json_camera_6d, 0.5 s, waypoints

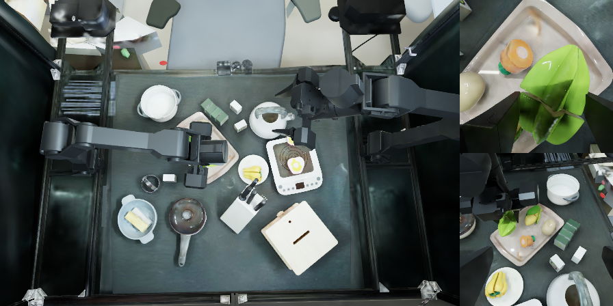R 118 -97 737, -78 5 62, 11 -97 22, 86. L -77 11 925, 19 7 98, -9 99 -6, 44. Camera 1000, 0 -21 -98
{"right": {"position": [0.118, -0.097, 0.737], "rotation": [-0.615, -0.242, -0.751, 0.114, -0.969, 0.218], "gripper": 0.086}, "left": {"position": [-0.077, 0.011, 0.925], "rotation": [0.977, 0.081, -0.198, -0.094, 0.994, -0.057], "gripper": 0.044}}

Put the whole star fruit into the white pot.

{"right": {"position": [0.118, -0.097, 0.737], "rotation": [-0.615, -0.242, -0.751, 0.115, -0.969, 0.218], "gripper": 0.086}, "left": {"position": [-0.194, -0.148, 0.940], "rotation": [0.913, 0.405, 0.048, -0.382, 0.891, -0.246], "gripper": 0.020}}
